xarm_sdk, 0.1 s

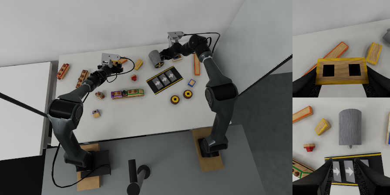R 482 -149 145, 21 40 -89, 28 -90 -34, 39. L 500 142 95, 72 -30 -63, -30 -95 11, 63. Camera -46 -5 908, 37 -2 -93, -9 -100 -2
right.set_servo_cartesian([482.2, -149.3, 145.3, -159.4, -17.5, 11.1])
right.set_gripper_position(351)
left.set_servo_cartesian([500.2, 141.5, 94.6, 170.3, -50.5, -10.1])
left.set_gripper_position(571)

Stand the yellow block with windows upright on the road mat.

right.set_servo_cartesian([453.0, -114.9, 167.3, -150.0, -17.5, 10.8])
right.set_gripper_position(349)
left.set_servo_cartesian([502.6, 153.8, 103.1, 163.1, -48.5, 2.6])
left.set_gripper_position(197)
